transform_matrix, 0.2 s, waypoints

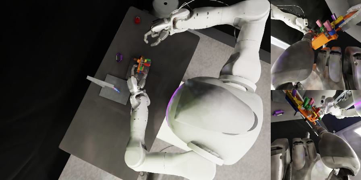R 431 -253 240, 11 81 -58, -99 12 -3, 21, tips -51 -72 198, -47 -99 197, -29 -70 100, -9 -76 95, 8 -85 85. L 413 -108 161, -3 -98 -21, 100 -3 -3, 50, tips -51 68 197, -50 128 197, -23 78 97, -4 79 90, 17 85 83. Camera 347 107 1089, 4 -9 -100, -90 -44 0
right matrix: -0.043 -0.993 0.112 0.431 -0.581 0.116 0.806 -0.253 -0.813 -0.030 -0.581 0.240; gripper: 0.021; thumb: -0.051 -0.072 0.198; index: -0.047 -0.099 0.197; middle: -0.029 -0.070 0.100; ring: -0.009 -0.076 0.095; little: 0.008 -0.085 0.085
left matrix: -0.021 0.999 -0.031 0.413 0.207 -0.026 -0.978 -0.108 -0.978 -0.027 -0.206 0.161; gripper: 0.050; thumb: -0.051 0.068 0.197; index: -0.050 0.128 0.197; middle: -0.023 0.078 0.097; ring: -0.004 0.079 0.090; little: 0.017 0.085 0.083

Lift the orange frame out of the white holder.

right matrix: -0.045 -0.993 0.111 0.430 -0.580 0.116 0.806 -0.253 -0.813 -0.028 -0.581 0.240; gripper: 0.022; thumb: -0.050 -0.073 0.198; index: -0.047 -0.098 0.196
left matrix: -0.013 0.999 -0.031 0.413 0.212 -0.028 -0.977 -0.108 -0.977 -0.019 -0.212 0.161; gripper: 0.047; index: -0.050 0.129 0.197
